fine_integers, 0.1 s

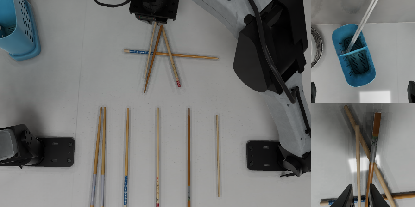R 323 17 57, 0 -1 -100, -15 -99 1, 18. L 278 352 294, 45 -2 -89, -2 -100 1, 98. Camera -2 6 712, 18 1 -98, 2 -100 -1
32342,1737,5708,31225,-2346,-59,1804,27799,35240,29432,30436,-287,7188,9820

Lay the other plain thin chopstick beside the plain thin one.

32246,1924,5528,31303,-2412,-205,1148,27784,35247,29440,30432,-278,7188,9820
